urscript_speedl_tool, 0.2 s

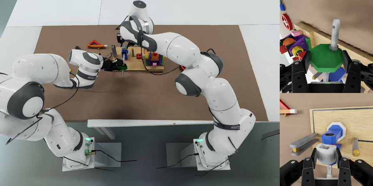R -123 923 777, -33 94 3, 94 33 -4, 40. L -136 952 627, 69 68 24, -71 71 2, 61. Camera 1049, -2 91 42, 100 2 0

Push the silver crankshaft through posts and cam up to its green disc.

speedl(in_tool([0.001, 0.007, 0.019, -0.03, -0.04, -0.12]), a=5) # right
rq_move(254) # right
speedl(in_tool([0.000, 0.000, 0.000, 0.00, 0.00, 0.00]), a=5) # left
rq_move(196) # left
